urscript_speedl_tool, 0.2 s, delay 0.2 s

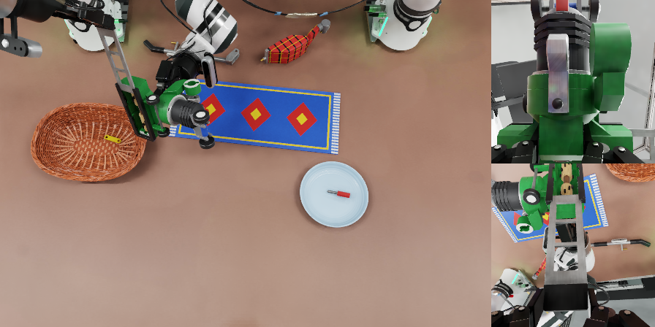R -293 545 489, 40 83 38, -88 23 42, 50. L -224 764 429, -26 -37 -89, -10 -91 41, 41. Camera 1039, -2 94 33, 100 2 0

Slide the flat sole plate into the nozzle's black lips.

speedl(in_tool([0.069, 0.001, 0.058, 0.00, 0.00, 0.00]), a=5) # right
rq_move(228) # right
speedl(in_tool([0.004, 0.006, 0.002, -0.02, 0.02, -0.01]), a=5) # left
rq_move(252) # left
